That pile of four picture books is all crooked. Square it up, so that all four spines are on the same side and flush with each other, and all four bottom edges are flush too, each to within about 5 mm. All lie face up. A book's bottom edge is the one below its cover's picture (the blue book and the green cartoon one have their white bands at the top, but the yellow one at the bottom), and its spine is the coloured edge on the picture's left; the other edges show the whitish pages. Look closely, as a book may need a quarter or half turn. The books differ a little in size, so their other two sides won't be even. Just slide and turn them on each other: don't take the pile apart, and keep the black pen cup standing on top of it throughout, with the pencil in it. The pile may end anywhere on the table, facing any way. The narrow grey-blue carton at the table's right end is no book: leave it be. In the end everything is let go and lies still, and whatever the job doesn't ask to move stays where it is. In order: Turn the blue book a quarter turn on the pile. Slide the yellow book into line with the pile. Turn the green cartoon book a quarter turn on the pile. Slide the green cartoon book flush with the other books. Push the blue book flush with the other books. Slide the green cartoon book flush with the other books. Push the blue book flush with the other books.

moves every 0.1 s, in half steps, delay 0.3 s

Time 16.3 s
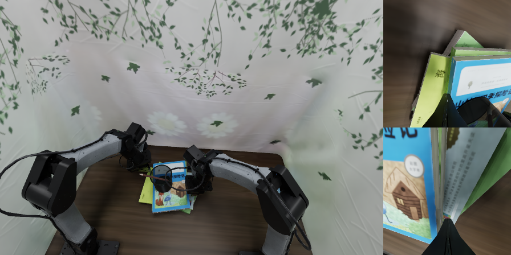C547 R506693332474596493595527515000 L460687359536593506591464520000

R518496524507478493500 L496428493514522510500
R519496523507478493500 L496426486515526512500
R518496524507480493500 L493434485516526514500
R520496528507480493500 L495432484520532516500
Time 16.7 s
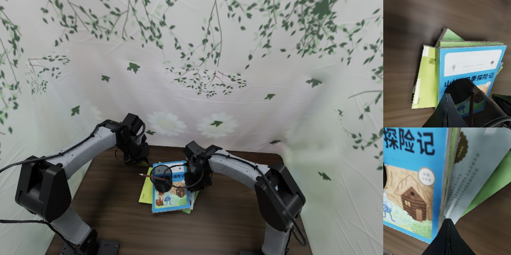C547 R505692335474596493593527525000 L461674358536593506592464514000

R519496530508478490500 L495432477522538519500
R520500525506482491500 L493450485519532519500
R520500528508478490500 L493452485523534518500
R522498531508476490500 L492452479523538521500
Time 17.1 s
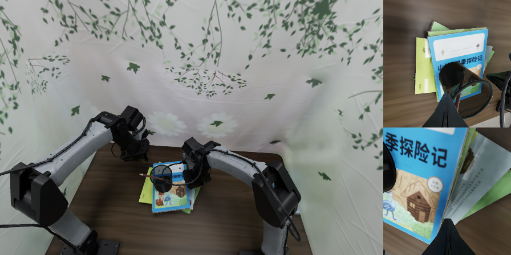C547 R504690338474596492590527535000 L462662353534594506594466499000

R522496538510474489500 L495450473524544523500
R520498539510472489500 L496450474528546522500
R520500539510472489500 L494462475528546522500
R523500540510470489500 L491470475527546523500
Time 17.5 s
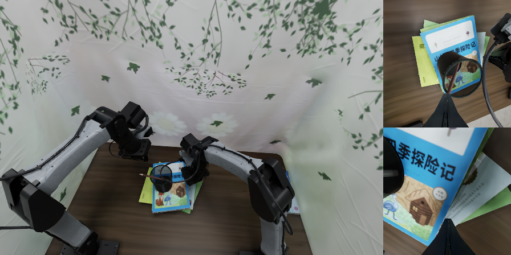C547 R503689342475597491585526546000 L464653347531595508594472479000

R523500540510470489500 L488478477526546526500
R524500542511470488500 L488484477526546526500
R523502540510470489500 L487492480528546525500
R524502539509470487500 L484498479528546525500
